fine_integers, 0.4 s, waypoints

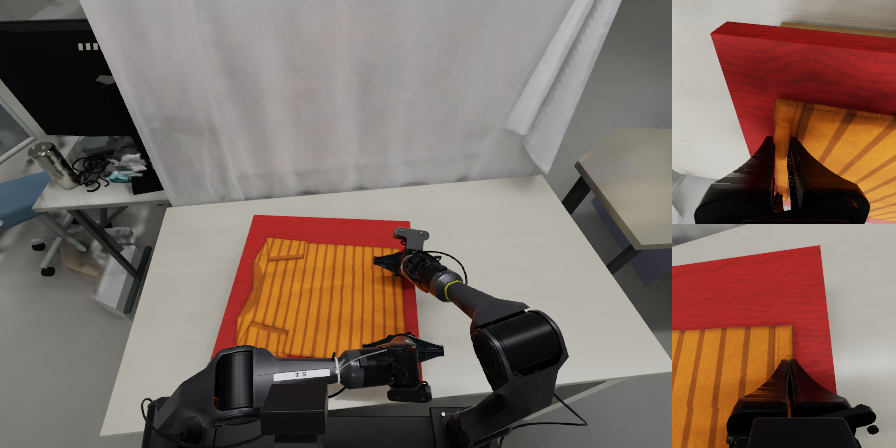R 388 -206 116, 61 5 -79, -9 -99 -14, 0. L 162 -183 120, 44 -19 -88, 10 98 -17, 12. Camera -100 -50 889, 63 1 -78, -1 -100 -3
38792,-20574,11632,-28716,1969,-9786,0,16189,-18339,11957,744,26634,-2551,1160

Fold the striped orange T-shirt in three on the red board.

38798,-20578,11634,-28713,1971,-9795,0,16488,-18342,12075,685,26579,-2567,0
